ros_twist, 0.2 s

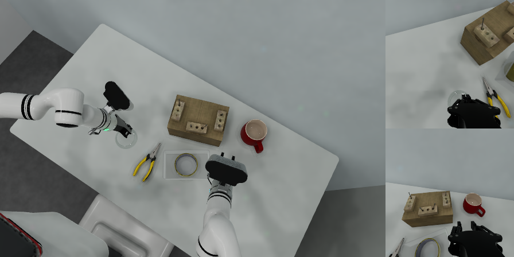R 436 -254 181, 66 12 -74, 18 -98 -1, 29. L 380 102 98, 22 -10 -97, -37 -93 1, 4. Camera 258 -222 986, 25 13 -96, 49 -87 1

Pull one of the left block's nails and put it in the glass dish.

right_twist: {linear: {x: 0.000, y: 0.000, z: 0.000}, angular: {x: 0.00, y: 0.00, z: 0.00}}
right_gripper: {position: 0.029}
left_twist: {linear: {x: -0.025, y: 0.025, z: -0.107}, angular: {x: 0.14, y: 0.29, z: 0.06}}
left_gripper: {position: 0.000}
